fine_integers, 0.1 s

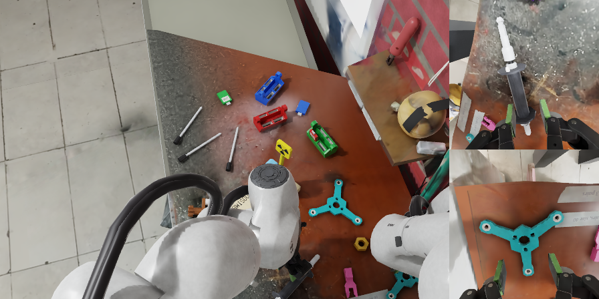R 275 -442 49, 0 0 -100, -5 100 0, 63. L 325 -167 68, -22 -13 -97, 85 45 -26, 38. Camera 2 62 1208, 50 -13 -86, -25 -97 0
27519,-44234,4940,-764,31373,63,6314,32505,-16689,6765,-15405,-25688,3470,3822

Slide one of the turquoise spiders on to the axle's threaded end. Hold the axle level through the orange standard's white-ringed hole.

27515,-44231,4951,-767,31373,61,6314,32035,-16783,6579,-15201,-25831,3487,3808
